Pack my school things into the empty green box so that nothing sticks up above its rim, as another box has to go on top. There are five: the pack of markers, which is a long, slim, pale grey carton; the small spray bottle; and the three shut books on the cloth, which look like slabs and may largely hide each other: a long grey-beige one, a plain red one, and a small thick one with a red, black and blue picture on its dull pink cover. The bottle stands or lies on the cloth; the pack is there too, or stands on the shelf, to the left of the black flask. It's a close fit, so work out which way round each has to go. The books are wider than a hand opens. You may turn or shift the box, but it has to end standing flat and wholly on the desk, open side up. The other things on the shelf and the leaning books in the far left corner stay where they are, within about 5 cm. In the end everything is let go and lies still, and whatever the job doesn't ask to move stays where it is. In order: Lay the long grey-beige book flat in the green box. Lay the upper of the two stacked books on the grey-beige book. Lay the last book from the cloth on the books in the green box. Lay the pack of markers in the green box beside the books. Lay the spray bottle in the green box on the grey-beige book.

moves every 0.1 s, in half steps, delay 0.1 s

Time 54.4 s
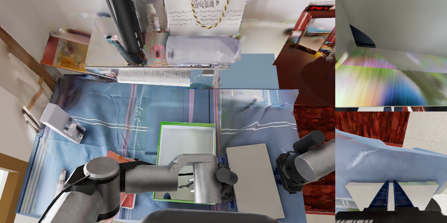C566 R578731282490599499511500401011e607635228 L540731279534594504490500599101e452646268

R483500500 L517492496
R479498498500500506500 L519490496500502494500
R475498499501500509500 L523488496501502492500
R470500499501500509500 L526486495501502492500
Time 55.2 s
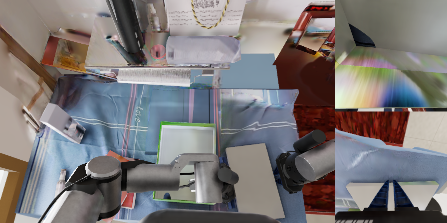C566 R578731283489599499510500400011e607636228 L540731279533594503490500599101e453645268

R468500499501498509500 L528484494502502490500
R468500499501500509500 L528484494502502490500
R469498497499500508500 L528484494501502492500
R469498497499500508500 L528484494499502491500
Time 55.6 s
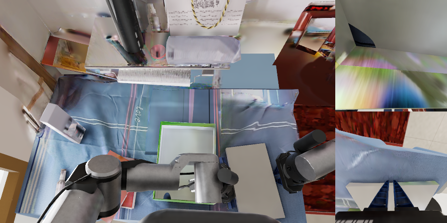C566 R578731283489599499510500401011e607636228 L540731279534594504490500599101e453645269

R469498497499500508500 L528484494499502491500
R468486499499498508500 L527470495501502492500
R467474498500498506500 L526458495501502492500
R467444502502500507500 L523428500502504490500
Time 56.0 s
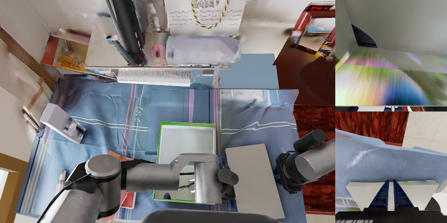C566 R577729282489599498510499401011e607635228 L540730278533594503490500599101e452644270

R466422504502498507500 L523404502502502490500
R464414505502498507500 L518394505502502490500
R459414506502498507500 L512396507501504492500
R437428513502500507500 L492412514502506494500
